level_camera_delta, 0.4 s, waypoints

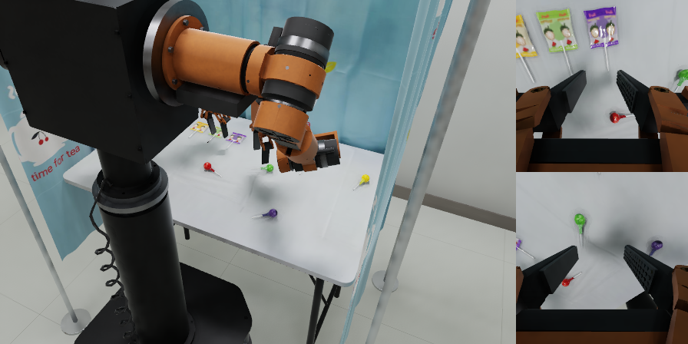R 18 786 1064, 0 100 0, 33 0 -95, 66. L -126 835 1261, 17 99 1, 82 -13 -56, 46. Camera 902, 1 63 78, 100 -1 0

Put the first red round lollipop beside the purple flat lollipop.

R502500498500500500502 L347501506496517488501
